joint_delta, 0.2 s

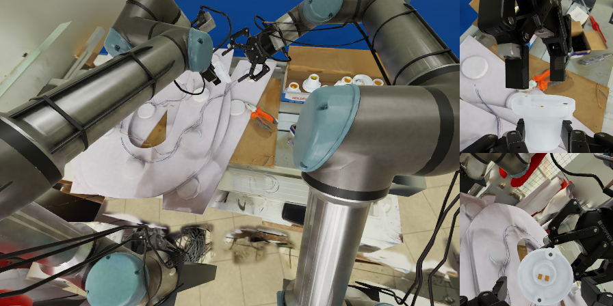R joints 94 -50 58 -59 -32 -7, 620 127 255, -40 82 -41, 39 56 73, 88. L joints 76 -79 97 -120 -110 -132, 597 173 242, 11 -38 -92, -91 -42 6, 46. Camera 78 -7 752, 44 15 -89, 17 -98 -8

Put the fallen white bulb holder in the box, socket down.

R500499499510506499499 L500500500500500500460
